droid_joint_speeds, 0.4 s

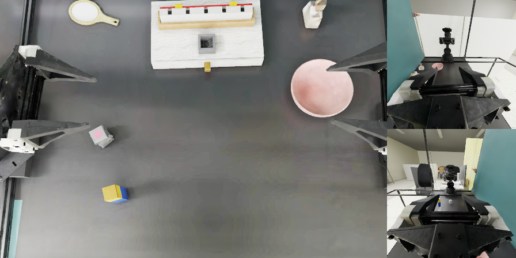R joints -1 -57 68 0 -18 0, 2 -188 337, 1 99 12, 100 -2 1, 66. L joints -1 -54 68 -2 -13 -1, -5 173 307, -1 -100 -3, -100 1 4, 66. Camera -164 -9 804, 23 4 -97, 3 -100 -4

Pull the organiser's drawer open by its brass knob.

[-0.12, 0.22, -0.18, -0.11, 0.39, 0.38, 0.40, 0.00, 0.00, 0.00, 0.00, 0.00, 0.00, 0.00]
